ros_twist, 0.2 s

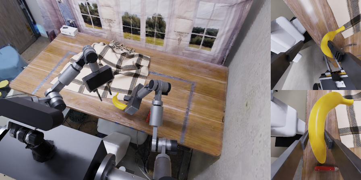R 452 -59 102, -3 49 -87, 100 5 0, 32. L 454 60 162, -13 -23 -96, 85 -53 1, 61. Camera -95 -313 1067, 57 20 -80, 33 -95 0

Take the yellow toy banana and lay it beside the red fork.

right_twist: {linear: {x: 0.059, y: -0.243, z: -0.018}, angular: {x: 0.02, y: -0.02, z: -1.07}}
right_gripper: {position: 0.000}
left_twist: {linear: {x: -0.088, y: 0.221, z: 0.010}, angular: {x: 0.01, y: 0.00, z: 0.00}}
left_gripper: {position: 0.062}
